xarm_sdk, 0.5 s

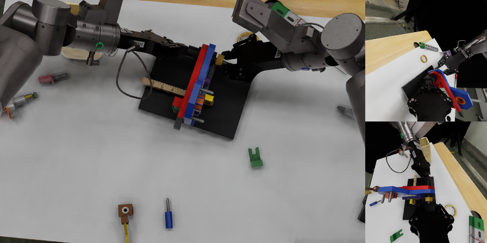R 477 -53 81, 3 71 -70, 96 -23 -18, 23. L 495 29 79, 10 -86 -50, -53 -47 71, 0. Camera 149 -7 1087, 20 2 -98, 10 -99 0
right.set_servo_cartesian([476.8, -52.8, 81.4, -165.4, -43.4, 66.6])
right.set_gripper_position(279)
left.set_servo_cartesian([494.8, 28.9, 78.7, 125.4, -30.0, -12.7])
left.set_gripper_position(0)

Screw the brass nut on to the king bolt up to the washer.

right.set_servo_cartesian([479.0, -51.0, 82.2, -152.7, -41.0, 58.1])
right.set_gripper_position(202)
left.set_servo_cartesian([494.9, 29.2, 78.5, 125.4, -30.0, -12.7])
